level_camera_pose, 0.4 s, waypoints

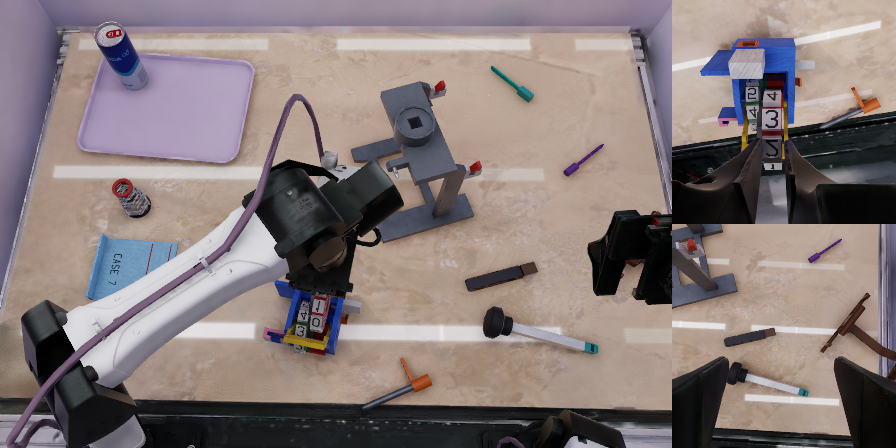R 329 620 219, -4 57 82, 100 0 5, 85. L -32 727 207, 4 98 20, 98 0 -21, 16. Camera 907, -2 93 37, 100 2 0
R582655305496557582600500505085 L492682302504598520598500479016

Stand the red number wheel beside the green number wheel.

R582655305495556583600500506085 L492686302504598520598500480000
